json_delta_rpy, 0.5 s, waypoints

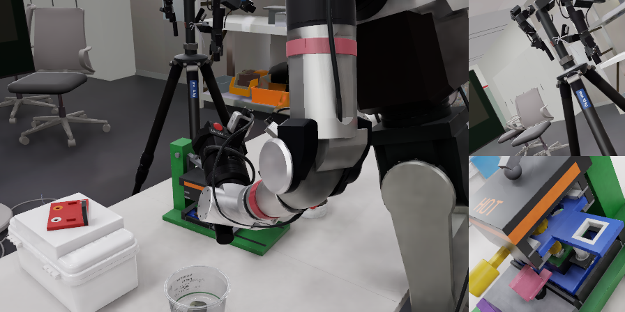R 268 -75 101, 47 81 -34, 66 -58 -47, 0. L 323 48 238, 70 -63 33, -48 -76 -44, 24. Camera -308 795 590, 56 -73 -39, -79 -61 0

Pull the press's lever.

{"right": {"position": {"x": 0.0, "y": -0.1, "z": 0.0}}, "left": {"position": {"x": 12.3, "y": 0.9, "z": 12.9}, "rotation": {"roll": -0.1, "pitch": 8.2, "yaw": -0.2}, "grip": 0.15}}
